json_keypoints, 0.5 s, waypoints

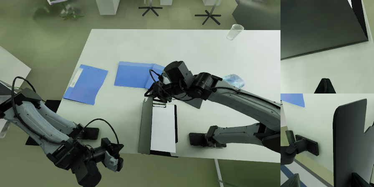R 160 -27 232, 4 73 -68, -5 -68 -73, 49. L -64 105 132, 34 -69 -63, -83 8 -54, 0. Camera -85 -1 727, 46 4 -89, 5 -100 -2
{"right": {"points": [156.1, -114.2, 314.4, 162.1, -3.3, 257.3, 158.5, -50.5, 207.0]}, "left": {"points": [-105.4, 188.3, 208.2, -72.5, 106.1, 126.7, -55.8, 104.4, 137.6]}}

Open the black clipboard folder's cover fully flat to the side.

{"right": {"points": [156.2, -114.3, 314.5, 162.2, -3.2, 257.8, 158.5, -50.6, 207.0]}, "left": {"points": [-21.3, 191.5, 244.2, -16.1, 95.3, 172.0, 3.0, 94.1, 177.7]}}
